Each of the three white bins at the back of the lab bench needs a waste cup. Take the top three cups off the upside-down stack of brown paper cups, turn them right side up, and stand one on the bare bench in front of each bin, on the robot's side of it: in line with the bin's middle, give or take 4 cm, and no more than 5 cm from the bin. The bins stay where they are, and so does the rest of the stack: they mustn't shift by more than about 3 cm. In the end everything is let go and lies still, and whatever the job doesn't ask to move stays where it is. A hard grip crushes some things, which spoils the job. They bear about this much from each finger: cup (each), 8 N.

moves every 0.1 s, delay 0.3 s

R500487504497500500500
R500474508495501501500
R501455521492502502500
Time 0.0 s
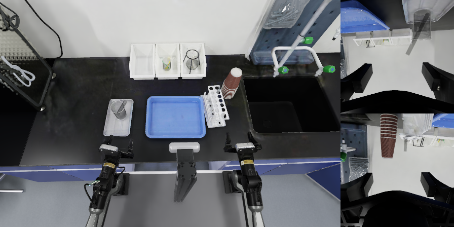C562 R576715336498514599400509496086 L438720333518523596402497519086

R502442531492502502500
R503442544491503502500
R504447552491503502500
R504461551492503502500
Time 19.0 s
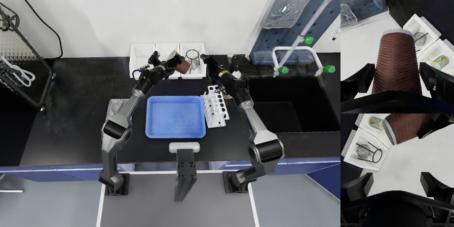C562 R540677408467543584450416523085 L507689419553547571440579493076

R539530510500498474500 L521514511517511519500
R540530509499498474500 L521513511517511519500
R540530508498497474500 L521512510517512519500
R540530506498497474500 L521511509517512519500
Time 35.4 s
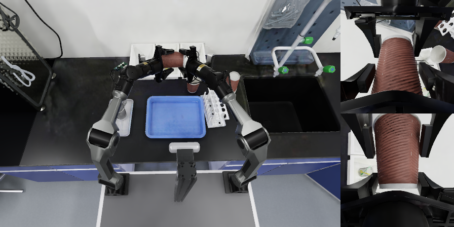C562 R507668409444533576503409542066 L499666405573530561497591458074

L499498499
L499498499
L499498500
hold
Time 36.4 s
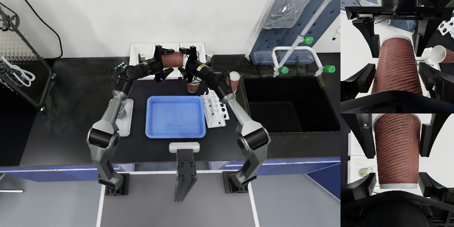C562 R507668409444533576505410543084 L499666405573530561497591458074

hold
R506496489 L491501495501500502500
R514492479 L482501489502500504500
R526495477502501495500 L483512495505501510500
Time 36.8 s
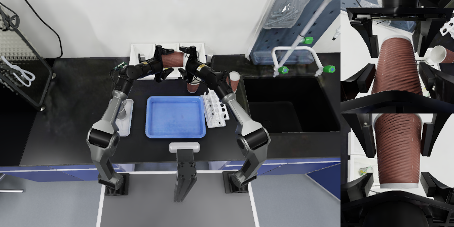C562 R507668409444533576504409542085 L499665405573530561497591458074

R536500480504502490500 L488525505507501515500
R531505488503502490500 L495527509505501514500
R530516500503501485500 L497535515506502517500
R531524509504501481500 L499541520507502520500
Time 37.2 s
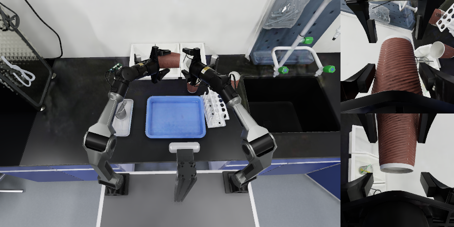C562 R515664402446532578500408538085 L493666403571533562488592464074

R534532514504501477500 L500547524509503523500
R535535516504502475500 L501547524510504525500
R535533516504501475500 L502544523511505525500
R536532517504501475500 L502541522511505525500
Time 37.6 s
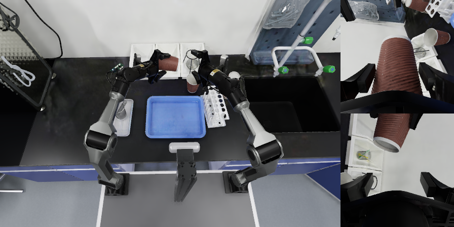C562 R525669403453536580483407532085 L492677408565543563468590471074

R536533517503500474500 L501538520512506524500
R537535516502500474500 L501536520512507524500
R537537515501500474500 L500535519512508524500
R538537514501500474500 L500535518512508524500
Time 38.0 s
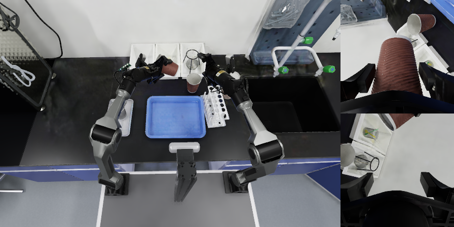C562 R535674407462540583462411525085 L492689413558552562447582480074

R538536512500499474500 L500533517513509524500
R539536511499499474500 L501531517513509525500
R539536509499498474500 L501530516513510525500
R539536508498498474500 L501529516513510524500
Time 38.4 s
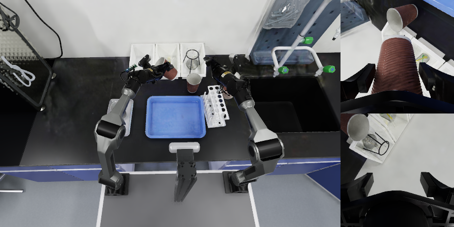C562 R546682410472546585439424521085 L491701417551560562427568493074

R540536507497497474500 L501527515513511524500
R540536505497497474500 L501526515514512524500
R540536503496496474500 L502525515514513524500
R539536502495496475500 L502524515514513524500
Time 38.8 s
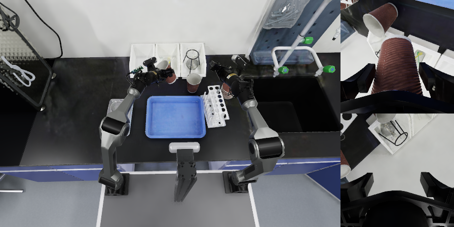C562 R559691412484551585418446517085 L491713421541567562412546510074

R539535500494496475500 L503526514513513524500
R539535498494496475500 L503528514513514524500
R534532497494496479500 L503529513512512520500
R528528498494496483500 L503527512511510515500
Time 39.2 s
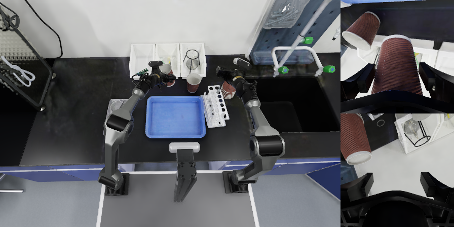C562 R570698413493555583407467514085 L491722424535570562406526524074

R522524498495497487500 L503523510509508512500
R517521498495498490500 L503519507507507510500
R514519498495499493500 L503514505506506508500
R512518498495499495500 L503511504506505506500
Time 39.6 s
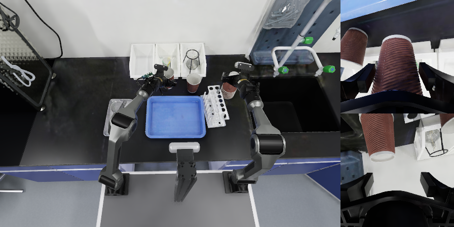C562 R579704412501558582401489509085 L491734427530571563407509535074

R510518498496500496500 L503508503506504505500
R509518498496500497500 L503507503505504504500
R508518498496500498500 L503506502505503504500
R508517498496500497500 L502505502505503504500
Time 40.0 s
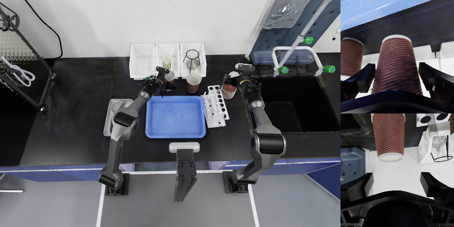C562 R582705412503558581400495507085 L491738428529572563407505537074

R508517498496500497500 L502505502505503503500
R507516499496501498500 L503505502504503503500
R506515499496501499500 L503502502504503503500
R505515499496501500500 L503499501504502502500
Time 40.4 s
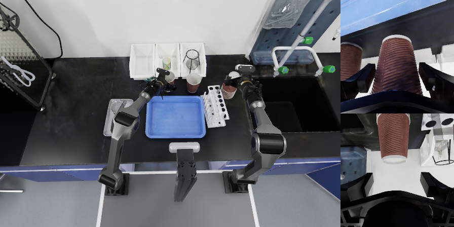C562 R583706411504559581400499505085 L491742428529572564408504538074

R505514499496501501500 L502496502505502502500
R505514499496501501500 L503495502505502502500
R504514499496502501500 L502495501505503502500
R502512499497501501500 L502495501504503502500
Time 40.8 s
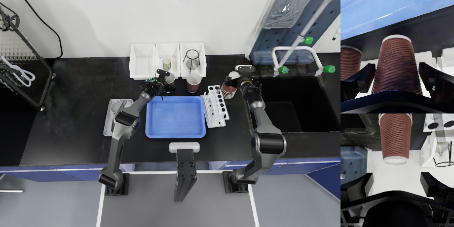C562 R584706411504559581400501505085 L491743428529572563408504538074

R501508498 L502496501504502502500
R500505499 L502495501503502502500
R500502499 L502495500
L501496500
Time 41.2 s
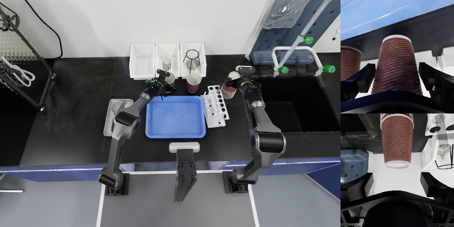C562 R585709411505561579400500506085 L492743429529571565408501540074

L500496500
L500497500
L499498500
hold
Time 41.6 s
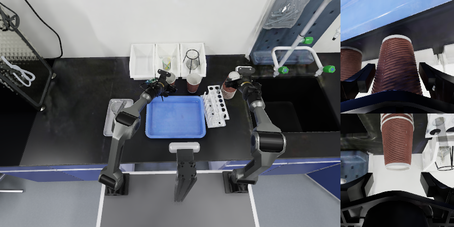C562 R585710411505561579400500506085 L492743429529570565409500541074

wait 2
R500508510 L500506501
R501515521 L500511501
R500512519 L500511501
R500507522 L500513501
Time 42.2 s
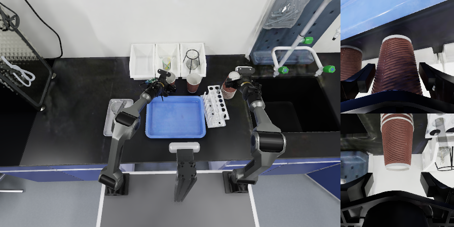C562 R585712412505563578400500506085 L492742429529570566409500541074

R500502523504500499500 L500515500
R499501524504500499500 L500517500
R498501522504500500500 L500516500
R497498517504499500500 L500514500
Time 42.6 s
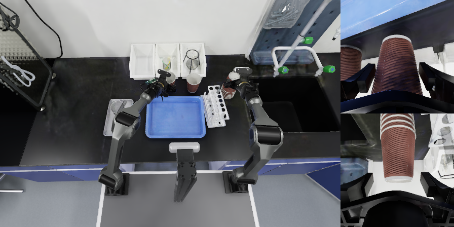C562 R586719417505565576400500506085 L492744429529569566409500541074

R497495515505499499500 L500511500
R497493514505499499500 L500510500
R498492514505499499500 L500509500
R497491513504499499500 L500509499
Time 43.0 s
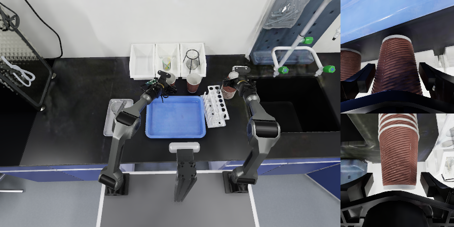C562 R586722421505565576400500507085 L492745429529569566409500541074

R497491513504499499500 L499509499
R497491512504499500500 L499507500
R497490509504500500495 L500505500499500500514
R497488507504500500495 L500502500500500500511
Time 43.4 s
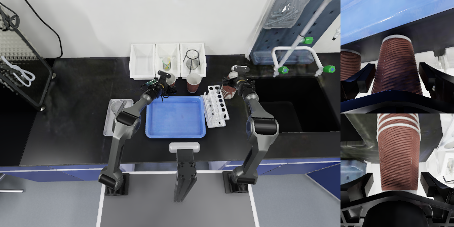C562 R586724424505565576400500506085 L492747429529569566409500541074

R497486506505500500495 L500500500500500500506
R496486506505499499495
R496486506505499499495
R496486505504499499495
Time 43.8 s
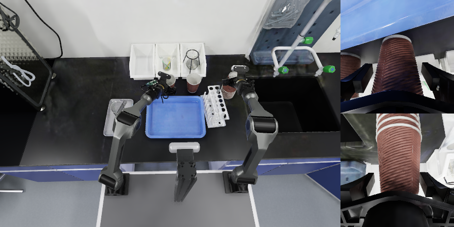C562 R586725425505565576400499507078 L492748429529570566409500541084

R497488504504499499495
R499490503503500500495
R500493502502500500495
R500495501501500500495
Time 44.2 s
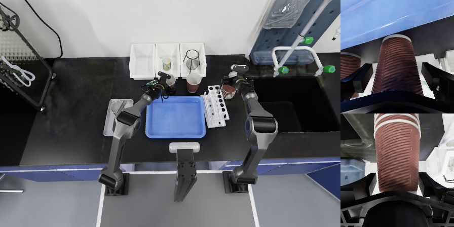C562 R586724426505563577400500506072 L492748429529570566409500541085

R500496500501500500495
R500497500501500500495
R500498500500500500495
R500500500500500500509
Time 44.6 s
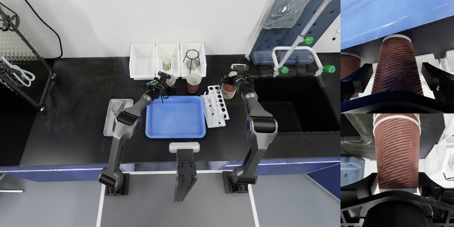C562 R586723426505562578400500506068 L492748429529570566409500541085

hold
hold
hold
R500487499 L496490492
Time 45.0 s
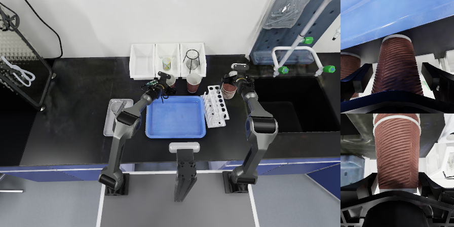C562 R585722426505562579400500506068 L492748429529570566409500541085

R500473499 L492481483
R500454498 L486467473499498498500
R500443497 L482456468499497496500
R499446496 L482460475498494493500
R498453496498501502500 L484470485496491490500
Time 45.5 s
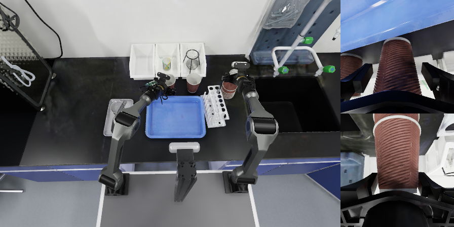C562 R585712427504561580400500505068 L489742423529571565408500540085

R497460496498501503500 L486480492494489489500
R498478496498501503500 L489492496494492492500
R487483497499502508500 L489492497494491491500
R476483498500503513500 L489489497494490488500
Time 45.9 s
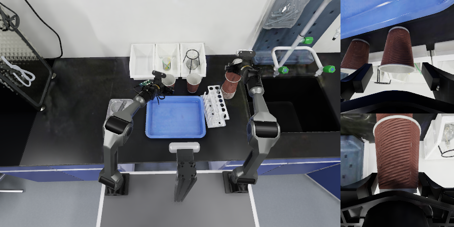C562 R584695427504560580400498506068 L487730417531569566406509534085

R473483499501503515500 L490488497494490488500
R466486499501503519500 L489483497493489486500
R461490499502503522500 L489481495491488484500
R472495499501503517500 L492486497493491487500
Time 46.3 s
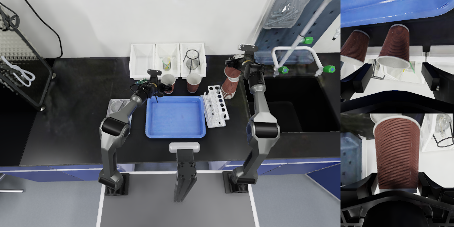C562 R579688427500559581401489508068 L484726417532569565405521524085

R470495499501503518500 L493482497493491486500
R466494499501504520500 L493478497493490484500
R474496500501503516500 L494483497494492487500
R470495499500503518500 L494480496494491485500
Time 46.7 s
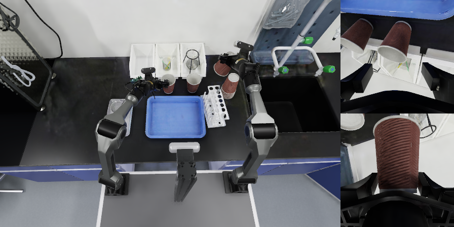C562 R568685427492557582405470511068 L482721415535569564407535512085

R465494498500503520500 L494477495492490483500
R460492496500504525500 L495472492491489479500
R458489495500503526500 L495469491490489478500
R457490493499503526500 L497467490490490477500
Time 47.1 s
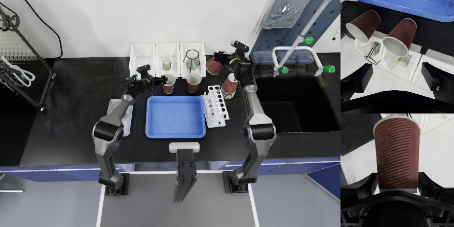C562 R558683426484554582413452515068 L480713413539567564413550501085

R458492492497503526500 L498467489490491477500
R460494491496503527500 L499467487490492476500
R461493491495503527500 L500466486489493475500
R461493490495502526500 L501464485489494475500
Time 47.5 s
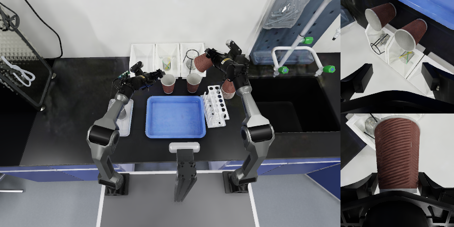C562 R543678423473549583431430518068 L478702410546562564428568486085

R461493489494502526500 L502463484489495475500
R463493488494502525500 L503462482489496475500
R465493488493502524500 L504463481489498475500
R476497491495501517500 L505474486491499481500
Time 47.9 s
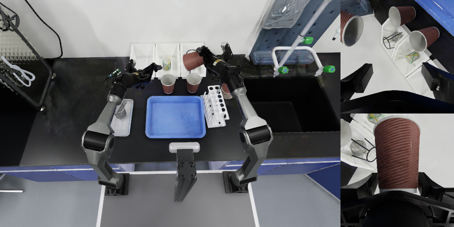C562 R529674419461543581457413525068 L478686405556553564451583474085

R477497491495501517500 L506475486491500481500
R477496491494501517500 L506473484491501480500
R478497492494501516500 L506475485491502482500
R480498492494501514500 L508476487492502483500
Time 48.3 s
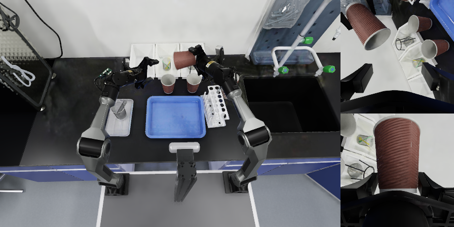C562 R521672416454540580473409530068 L477676400562546564467589468085

R482497492495500513500 L510480489492503484500
R485497493496500512500 L511483491492503485500
R487498495497500510500 L510486493493503486500
R490501496497501508500 L509490494493503488500
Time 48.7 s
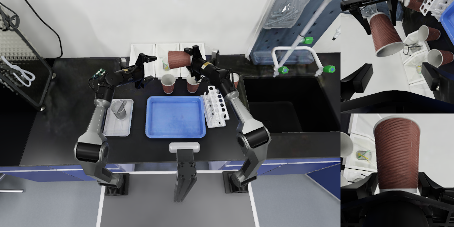C562 R513669412448537577490408537068 L478666395569537562483592464085

R492503497497501506500 L511495498494503490500
R493503498497500505500 L513499502494503492500
R494503498497500504500 L514501504495503493500
R495503498498500504500 L515503506495503493500
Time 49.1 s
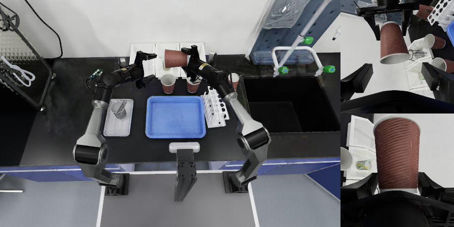C562 R510668410446534577498408540068 L480661393571533562490592462085

R494502498498500504500 L517506507494503493500
R495502499498500503500 L516507508494503493500
R497503500498500502500 L513508508494503494500
R498503500 L511508507494503494500
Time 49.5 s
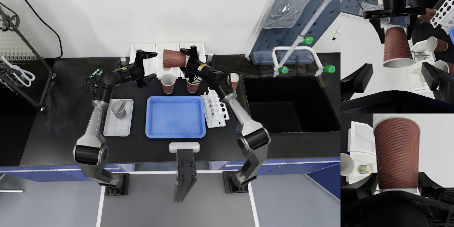C562 R508668409444533576502409541068 L481659393572531562492593463085

R499504501 L510508506494502495500
R499503501 L509508506494502495500
R499503501 L509509506495502495500
R499503501 L508509506495502496500
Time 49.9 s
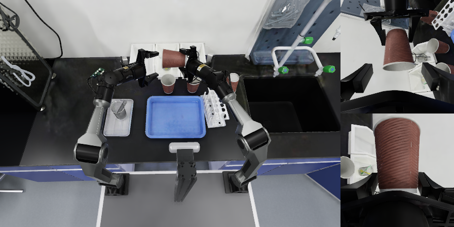C562 R508668409444533576503409542068 L482659394573530561493592463085

R499503501 L507508505496502497500
R499503501 L505505503497502498500
R499503501 L503501500
R499503501 L502499498
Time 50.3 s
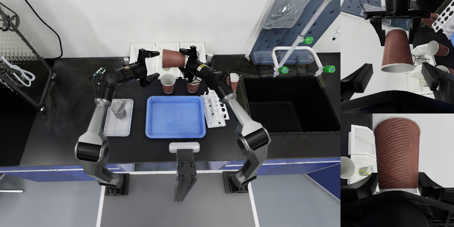C562 R507668409444533576503409542068 L484661395574530560496591459085

R499503501 L501499497
R500502501 L500500498
hold
hold
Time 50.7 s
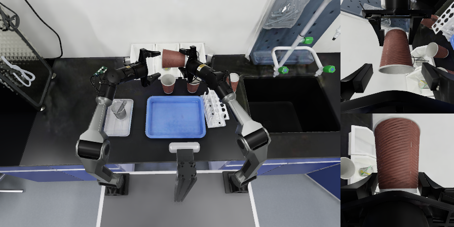C562 R507668409444533576503410543068 L484661396575530559497591458085

hold
hold
L508500504500498500500
L518501507500497499500
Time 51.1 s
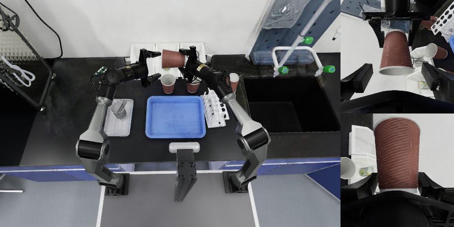C562 R507668409444534576503410543068 L485662395576530558496591458085

L525503513500496499500
L524506517500496500500
L516506516501497501500
L511505514501497501500
L509504513502498501500
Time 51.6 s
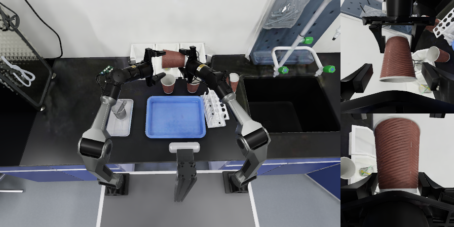C562 R507668409444534576503410543068 L493663398575530559498590457085

L509502512503498501500
L507501511503498501500
L506500509502498501500
L505499508502498501500
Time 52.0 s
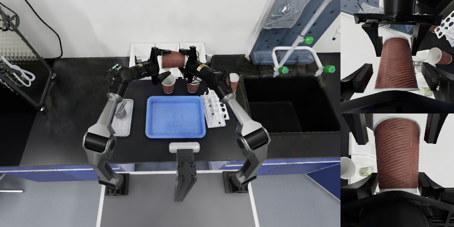C562 R507668409444534576503410543068 L496665401575530559498590456085

L504498507503498501500
L504498507503498501500
L504498507503498501500
L502497505503498501500
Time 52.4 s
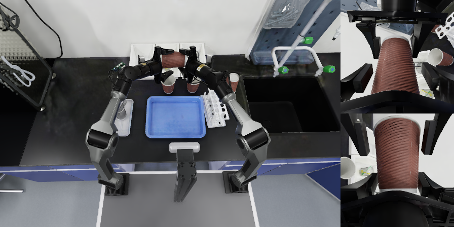C562 R507668409444534576503410543068 L499666404575531558498590456085

L500496504503497501500
L498494502503497501495
L498494502503498501495
L497494502503498501495
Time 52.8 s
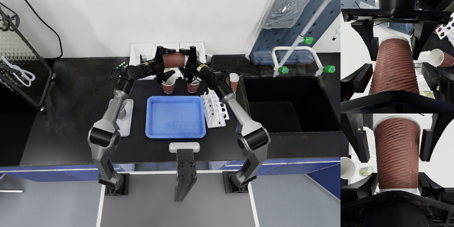C562 R507668409444534576503410543068 L501667405575531558498590456085

L497495501503498501495
L498495501503498501495
L498496500502499501495
L498496499501500500495
